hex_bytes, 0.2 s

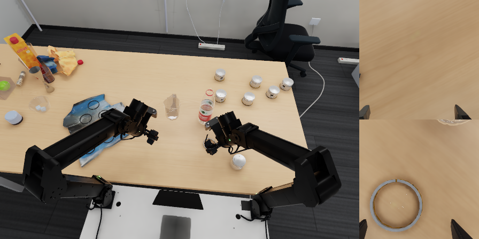R 165 827 411, -24 91 35, 83 1 56, 72. L -139 775 430, 22 91 36, 86 -1 -52, 72. Camera 867, 1 84 54, 100 -1 0

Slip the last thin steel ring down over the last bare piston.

81B79B8677F57EB8152C07EF80F80A7FA7F78042CC
